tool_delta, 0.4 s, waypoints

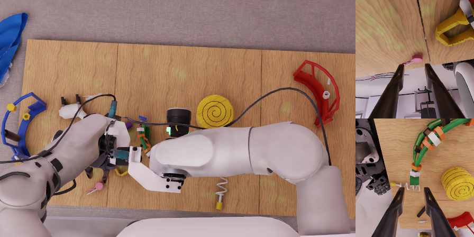R -7 902 77, -1 100 -1, 7 1 100, 25. L -158 1010 66, -9 89 -44, 95 -5 -30, 28. Camera 1058, 0 98 18, 100 0 0

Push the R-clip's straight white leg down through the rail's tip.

R501500500500500500501 L497503502500497500501
